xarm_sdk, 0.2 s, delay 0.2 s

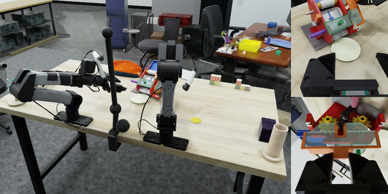R 368 -99 153, 59 44 -68, -79 15 -59, 32. L 227 78 131, 68 -66 -32, -70 -72 2, 93. Camera -879 -484 740, 81 31 -49, 36 -93 0
right.set_servo_cartesian([368.1, -98.9, 152.6, -139.0, 25.8, -79.7])
right.set_gripper_position(290)
left.set_servo_cartesian([227.4, 78.0, 130.6, 177.0, -71.3, -41.3])
left.set_gripper_position(843)

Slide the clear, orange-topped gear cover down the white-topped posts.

right.set_servo_cartesian([366.3, -100.5, 140.5, -141.0, 25.4, -81.0])
right.set_gripper_position(0)
left.set_servo_cartesian([227.4, 77.9, 130.7, 177.0, -71.3, -41.4])
left.set_gripper_position(850)
